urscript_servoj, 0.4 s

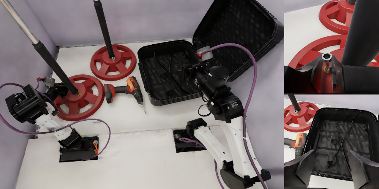R joints 13 30 55 -37 -3 0, 212 -244 331, 94 27 -20, 28 -96 0, 67. L joints 40 100 22 71 69 7, 337 389 102, 88 -47 -5, -47 -88 1, 18. Camera -200 -33 870, 49 -2 -87, -7 -100 -2
servoj([0.2307, 0.5266, 0.9662, -0.6427, -0.0500, -0.0003]) # right
rq_move(75) # right
servoj([0.6991, 1.7518, 0.3879, 1.2331, 1.1976, 0.1135]) # left
rq_move(208) # left

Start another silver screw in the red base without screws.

rq_move(72) # right
servoj([0.7219, 1.7980, 0.3726, 1.2717, 1.2236, 0.1275]) # left
rq_move(255) # left
